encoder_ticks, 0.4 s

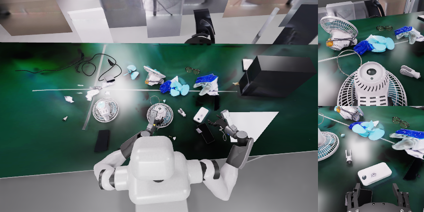R joints -22 25 48 -111 1 35 70, 368 -422 161, 76 33 -57, 40 -91 1, 70. L joints -18 25 58 -112 -51 32 45, 441 -23 100, 77 -34 -54, -40 -91 0, 67. Camera -81 -2 1266, 47 -3 -88, -8 -100 -1
1797,2336,2594,786,2057,2447,2841,70,1848,2338,2712,776,1471,2412,2559,67

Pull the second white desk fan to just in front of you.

1797,2336,2594,786,2057,2447,2841,70,1851,2343,2716,775,1478,2404,2555,52
